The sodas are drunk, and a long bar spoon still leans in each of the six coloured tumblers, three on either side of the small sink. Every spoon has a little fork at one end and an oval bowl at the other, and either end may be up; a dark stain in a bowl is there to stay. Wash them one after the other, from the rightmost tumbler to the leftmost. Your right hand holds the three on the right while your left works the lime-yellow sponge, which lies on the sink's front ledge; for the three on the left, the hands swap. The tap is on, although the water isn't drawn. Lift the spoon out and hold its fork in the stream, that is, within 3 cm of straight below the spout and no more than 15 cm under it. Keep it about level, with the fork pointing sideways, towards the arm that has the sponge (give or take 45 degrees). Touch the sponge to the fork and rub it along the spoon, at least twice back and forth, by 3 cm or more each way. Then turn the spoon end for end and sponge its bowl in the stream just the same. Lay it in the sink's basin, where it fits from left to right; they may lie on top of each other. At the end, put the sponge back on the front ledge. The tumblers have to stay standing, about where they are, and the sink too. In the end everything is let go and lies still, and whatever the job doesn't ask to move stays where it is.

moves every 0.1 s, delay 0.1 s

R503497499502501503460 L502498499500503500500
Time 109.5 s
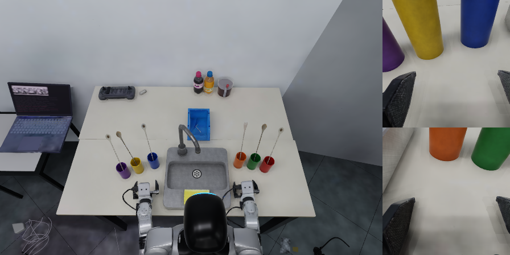C557 R563768343497540592598485509084e559744258 L446764348478535591598509520083e461744256

R506494498505501506460 L505496498500507500500
R520480495514504518463 L515488494499522499500
R531467494523505529482 L524480490499534498500
R540456496526506534493 L534475486498544497500
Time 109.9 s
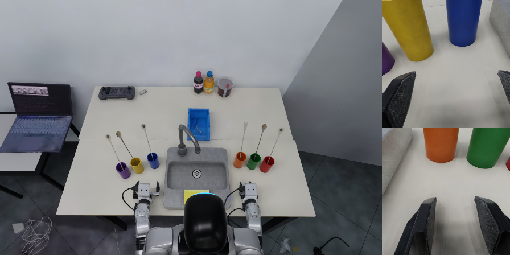C557 R567764341493528596600503506034e559744257 L451761346500537593600509496083e456741255

R545452499525507534500 L540474483498549496500
R544452508516509523500 L544475480498552497500
R541452516509511513500 L545480477497552498500
R534457527495514499500 L549483474497552499500
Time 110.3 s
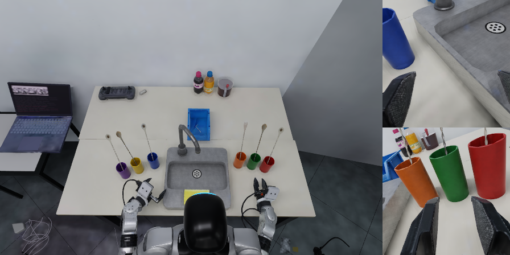C557 R581750343498506600595531500033e562743261 L470753338557539573577505437083e443734259

R530459535485517490500 L552488471496552499500
R524465539475516482500 L550492471496549500500
R521473538469516480500 L547496472496546501500
R515487525474511486500 L532499479496531501500
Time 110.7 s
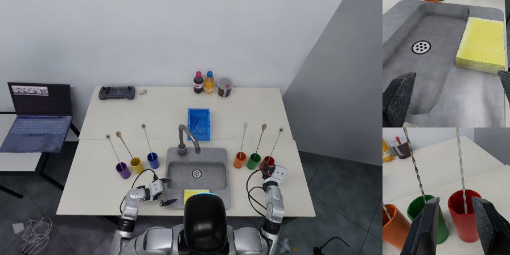C557 R589734359520526594597510477033e572739277 L491748326589540524524503403083e438731270

R509500512480507493500 L517502487497518502500
R506505502489503497500 L505502495498507502500
R503499501496501499500 Le496494504
R503496501 L497499503e496494501
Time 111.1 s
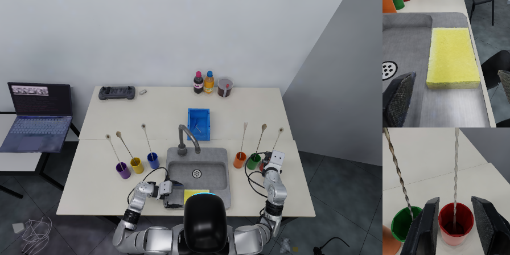C557 R591735362526542587596499472033e575733289 L496749320590542507507500400083e438731276

R502494502 L497498503
R502493502 L498497504
R502492502 L497497505
R501494502 L497497504
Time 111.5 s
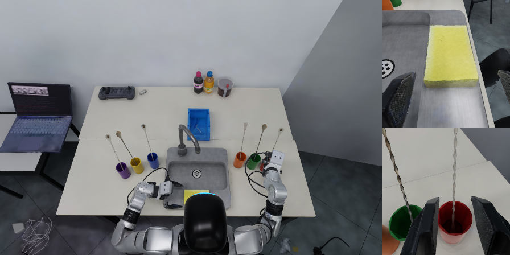C557 R591735362526542587596499472033e576733289 L496749320590542507507500400083e438730277

R502495501 L498498503
R502496500 L499498501
R501498500
hold
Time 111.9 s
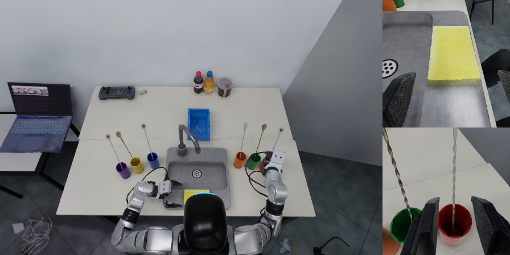C557 R591734363526541587596499471033e576732290 L495749321590542508508501400083e438730277

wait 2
R502503506500502500500 L503503500
R504506513501505500500 L506506501
R507511521500505499500 L515513500
R509516524499503499500 L523519500
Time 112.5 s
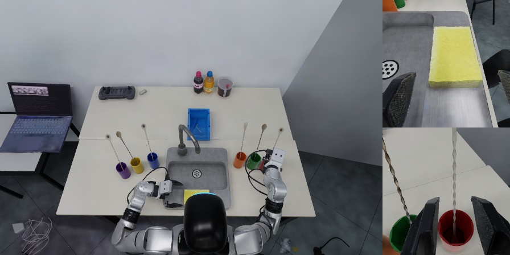C557 R592735367530540587595501467033e575732292 L497750322591542508509501400083e439731277

R508514520 L527522499
R507511515 L528523499
R504506509 L522519498
R503503506 L516515498
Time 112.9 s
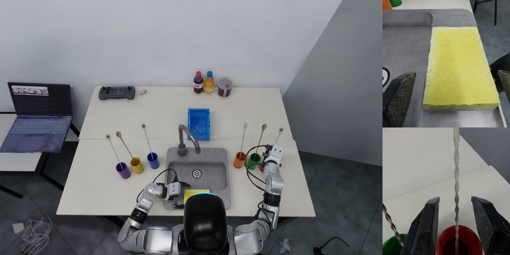C557 R595739372530541586594501466033e574731295 L506756322591541509509501400083e442735279

R502500503500500499467 L509509498500501500460
R501499502500500499467 L505505498500501500460
R500499501501500498482 L503502498500501500466
L502501498500501500477
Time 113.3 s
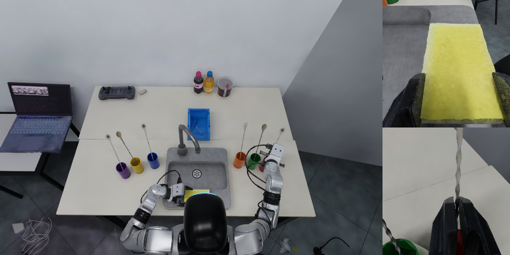C557 R595739373531542586594501466004e574730296 L508758322590542509509501400058e444736279

L502501498500501500477
L502501498500501500477
R499495501 L502501499
R499491501502499499497 L502500499
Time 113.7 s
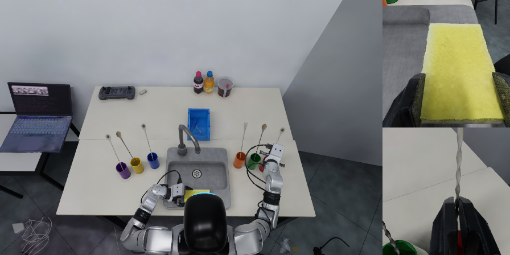C557 R595739373531540586594500466004e574730296 L508759321590542508508501400058e444736279

R500471502506500498497 L501493499
R502450504510500496496 L500486500
R503434503510500496497 L500480501
R502430502508500498496 L499478502
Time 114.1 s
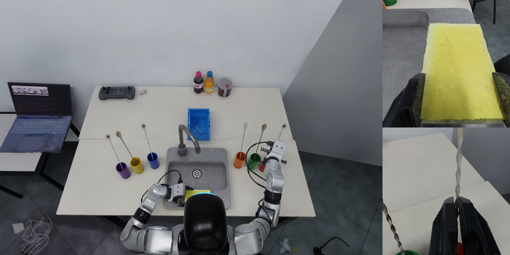C557 R595724375532531589594498467004e575726299 L509755321590542507507501400058e443736280

R500443500504500500496 L498484506500498499490
R499459498 L496490512500496499490
R491477494505502500496 L493493521500494499490
R483487490510505499496 L490494529499493500490
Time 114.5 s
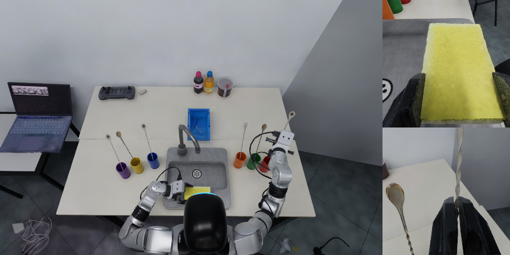C557 R595707375534525591594499465004e574722303 L508751325590542510510502401058e443734283

R463482483524508498496 L489493532499492500490
R450474476534510496496 L489494532499492499490
R441471471541509497497 L489494532499492499490
R440467470544508497497 L489493533499492499490
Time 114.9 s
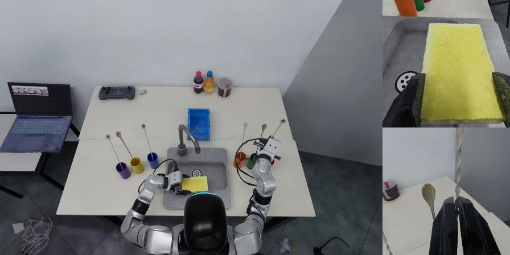C557 R579704368544494590590510457004e563734300 L505749336589542518519502402058e444733288

R437475473541501502497 L488493533500492499490
R438483475538495506497 L488493533500491499490
R441498479532486515497 L489494531500492500490
R445510483526479520497 L490493529500493500490
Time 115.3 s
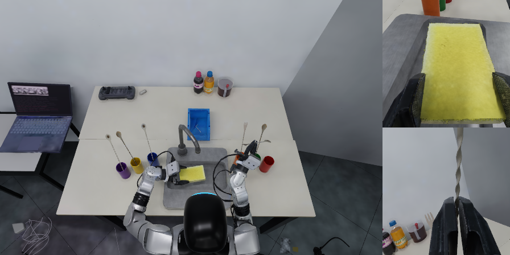C557 R559700360544460580588535469004e551744289 L502747348587542526528501404059e446731294

R451523488519470529497 L497493522500495500490
R455532492513465535497 L504492516500496500490
R471523496507474526497e495503482 L505494508e502497507
R473529498500472531496 L509493507
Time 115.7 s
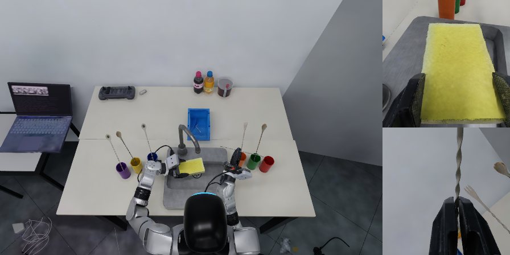C557 R547709356532459585574567505004e545747278 L502746354586542529532501405059e448730299

R469542499495464539496 L515489506
R469550499489462544496 L514488505
R472543500488466541496 L510492503
R479527500491477527496 L505494502
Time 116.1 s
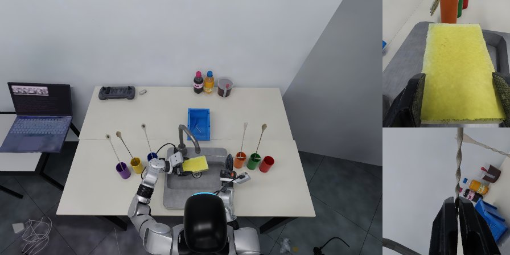C557 R540724356510477597533592519004e547748272 L506744355585543530532501405059e449729301

R485517499494486517496 L503495502
R492507498498494508496 L501495502
R494503498499497503496 L501495502
R495502499 L501495502
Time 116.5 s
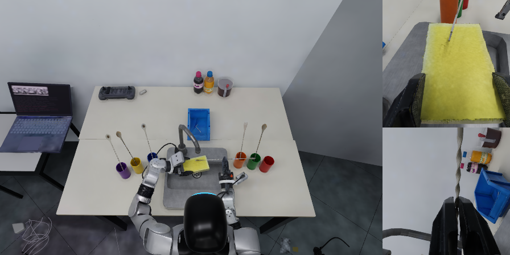C557 R537727356502482598518597518004e549748270 L506744355585543529532500405058e449729301

R496502499 L501495502
R496502499 L500496502
R496502499 L500497501
R496502499
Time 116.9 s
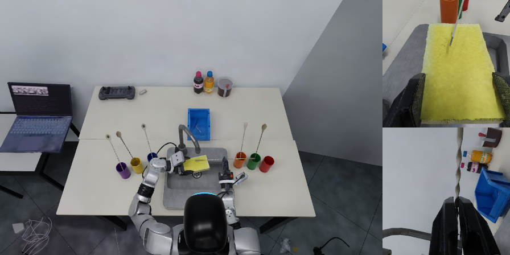C557 R537727356502482598518597518004e549748270 L507743355586542530532501405058e449729301

R497501499
R498501499
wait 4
L508495501
L515491501
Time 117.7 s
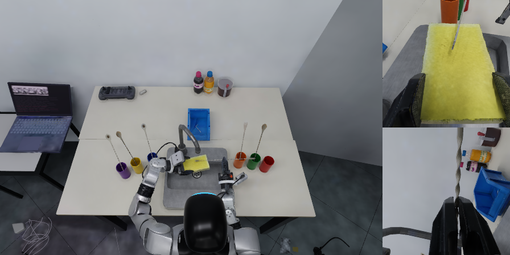C557 R537728356502482598518597517004e549748270 L507742356586542530533501406058e450729302

L520489500
L521490499
L501494499
L480497498
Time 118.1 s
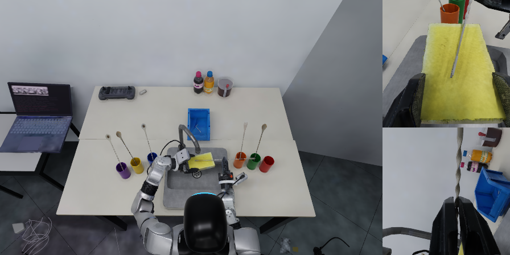C557 R537727356502481598517597518004e549748270 L513738356585542530533501406058e451728304

L466498499
R502501500 L462497501
R502501500 L489498501
L516498501
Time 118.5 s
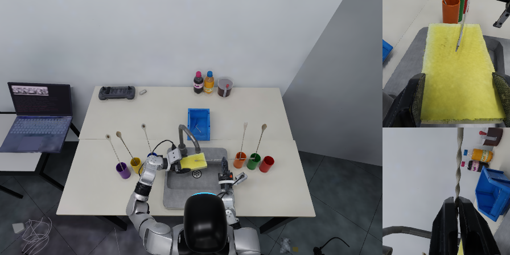C557 R536727356502482598517597518004e549748270 L502738356585543530533501406058e449727303

L534500500
L538500500
R499502500 L510500500
L483500499
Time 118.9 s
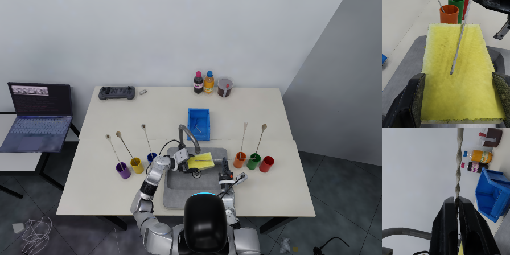C557 R536727356502482598517597518004e549748270 L513738356586542529532500405058e450727304

L466499500
L463498501
L489498501
L515498501
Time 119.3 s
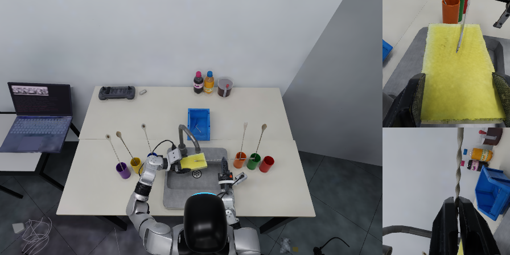C557 R536728356502482598517597517004e549748270 L502738356585543530533501406058e449727302

L533499500
L538500500
L511499500
L484499499
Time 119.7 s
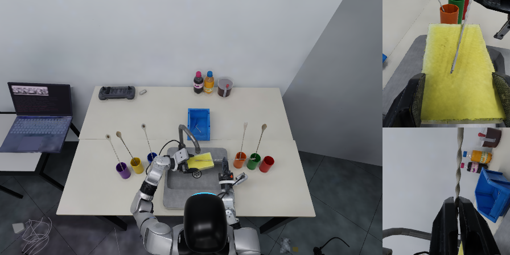C557 R536728356502482598517597518004e549748270 L513738356586542529533499405058e450727303

L466498500
L463497501
R501497501 L471502499
R500495503499502499497 L479506496502500498490
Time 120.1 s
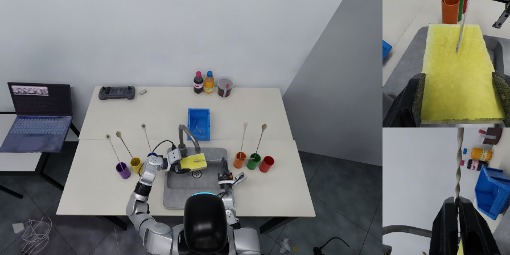C557 R536728356501483598517597517004e548748270 L501738355585543530533501406058e447727301

R497488506499504495497 L478515491
R495480508500507490497 L473521488
R493475510499507476497 L479515492501500499490
R492475512497507463497 L488507497
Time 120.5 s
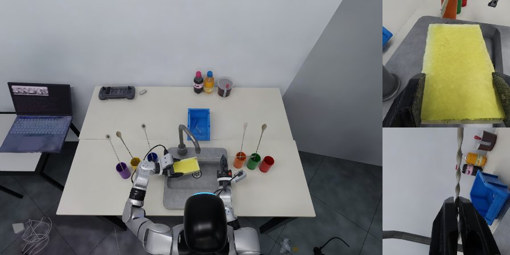C557 R535724359506487599529595510004e549747276 L494744352586540530532501405058e444728296

R492478512495505449497 L495503499
R494482512494505442497 L496504499
R496489509493501440497 L497503499
R497495507493498441497 L497503499
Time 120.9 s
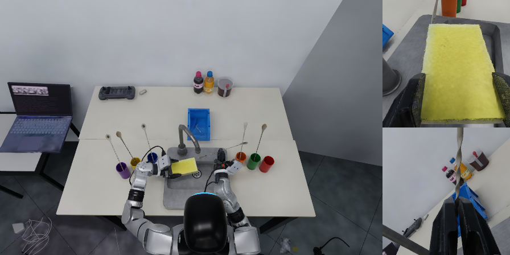C557 R531719364502493600583556502004e557743288 L493744352587539530532502405058e444729295

R499499505494495442497 L497503499
R497500505494493443497e524472527 L497503499
R498501506495492444496e520469526 L498503499
R499501506496491444497 L499502500
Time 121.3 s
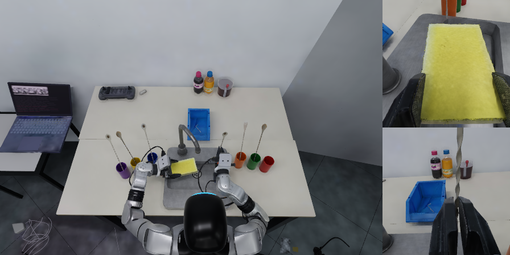C557 R530720365492503600599487509004e568732299 L493744352587540530532501405058e443729295

R501501506497490443496 Le496495500
R500502506497488444496 Le495495500
R503507504499486446497
R506511503502485448496 L502498500
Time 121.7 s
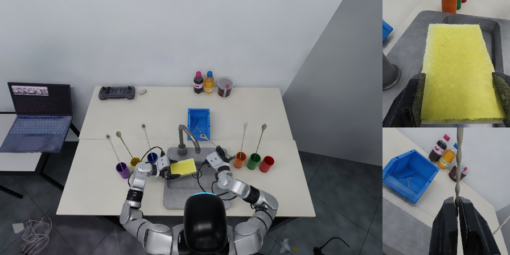C557 R530723367481518597564427525004e574718306 L492745351587540530532501405058e443728295

R507514500504482450496 L506497502
R506515499506480452496 L511497503
R505516497507480459496 L528495507
R503516497507481466496 L541494509
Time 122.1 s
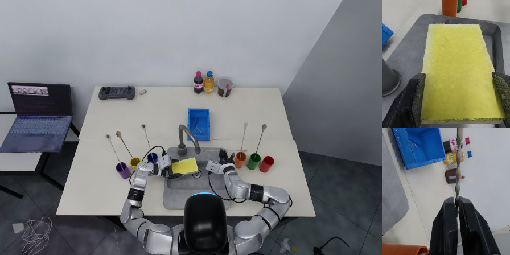C557 R534731365473529592505405532004e579705306 L497743353587539530533501405058e444728297

R502508498506487480496 L536496507
R502500501506492490496 L523500504
R501492504505497497496 L510502502
R500488506505499499496 L505501501
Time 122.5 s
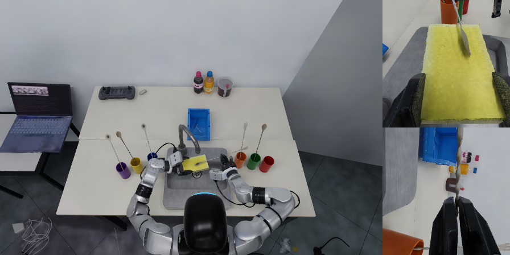C557 R535736363467533588484406529004e581701305 L506742355587540530532500405058e448728301

R500487507504500500497 L502500501
R500486507505500501496
R500485507505500501497
R500485507505501501497
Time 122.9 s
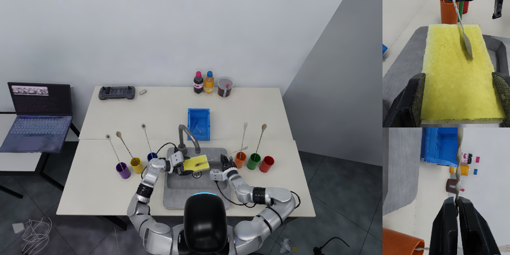C557 R535736363466533588483406529004e581701305 L507742355587540530532501405058e448728301

R500487507504501501497
R500490505503501501497
R499494502
R500497501
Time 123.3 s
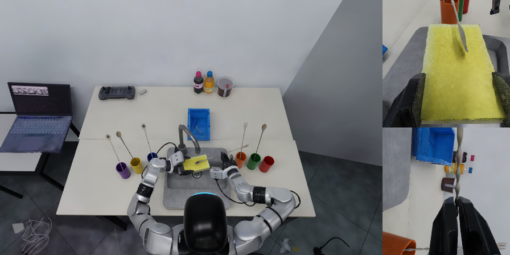C557 R535734365467530589484405526004e581701305 L507742355586540530532501405058e448728301

hold
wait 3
L507496501
L513492502
L518490502
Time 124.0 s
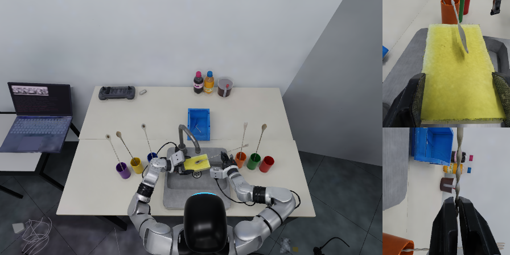C557 R535733365467530590485405526004e581701305 L509741356586540530532502405058e449728302

L518490502
L499494496
L480496490
L467497488
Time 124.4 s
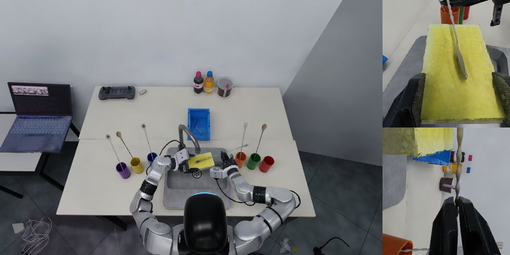C557 R535733365466529590485405526004e581700305 L509739355586541530533501406058e449727303

L466495488
L492495496
L516495505
L532497510
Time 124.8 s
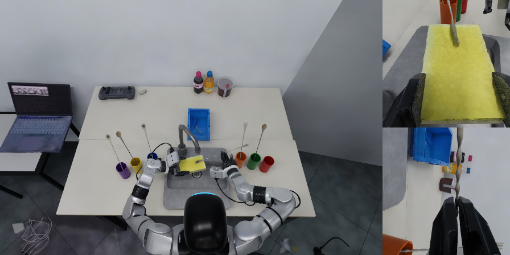C557 R535733365467529590485404525004e581700305 L505738354586540530532501405058e446727300

R500502499 L534500511
R499502499 L509500503
R499502499 L483500495
L466498490
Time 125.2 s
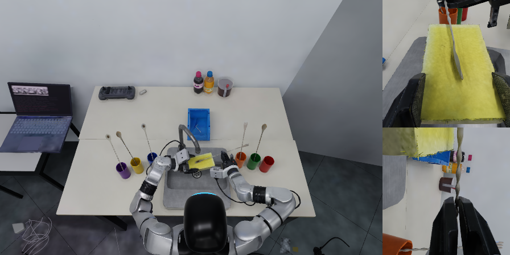C557 R535733365467529590485405526004e581700305 L510739355586541530533501406058e449727303

L465496488
L491495497
L517495505
L532498510
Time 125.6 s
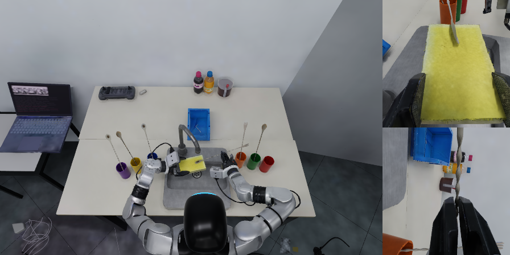C557 R535733365467529590485404525004e581700305 L505738354586540530532501405058e446727300

L534500511
L509500504
L483500495
L466498490
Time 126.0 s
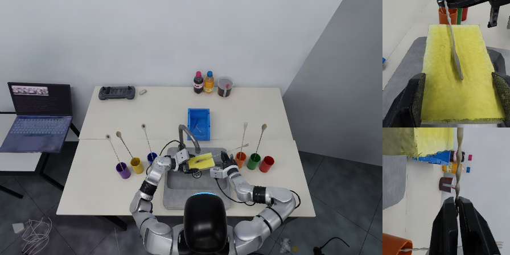C557 R535733365466530589485405526004e581700305 L510739355586541530533501406058e449727303

L465495488
L475499491
L483504495
R500501499497501498497 L473505494501497499490
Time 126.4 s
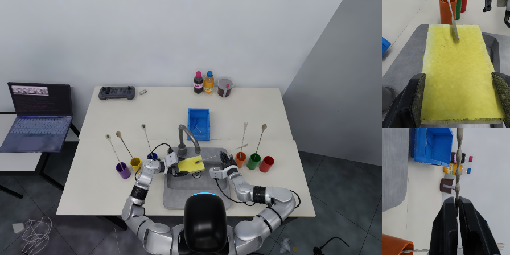C557 R535733365466530589485405526004e580700305 L501739352587540530532501405058e443726296

R498502498494502496497 L456504492500494500490
R491505493486503493497 L444499490500493499490
R487508489478504490497 L440494489501493498490
R483515486472506489497 L441494490501493498490
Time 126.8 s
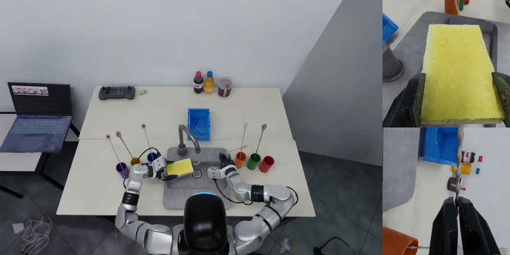C557 R532735362471546584478411541004e576699309 L483742349584541536539500408058e438725290

R481521486470508489497 L444493490501493499490
R477530488472508493497 L460494493501495499490
R478534493476510495497 L474496495500496500490
R472541497482510500497 L488498498
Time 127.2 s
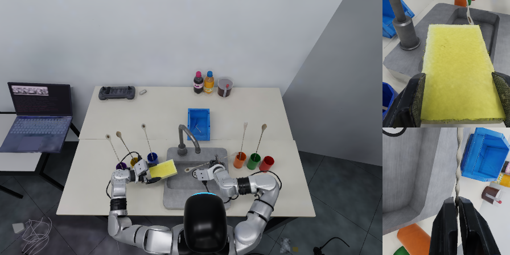C557 R521744357482575564472434570004e563699317 L469740347582539541544500410058e435723285

R466546499487509502497 L493499498
R470544503492509503497 L495500498e495491497
R473537507496508504497 L496500498e494490497
R483522508499506503497 L497502498
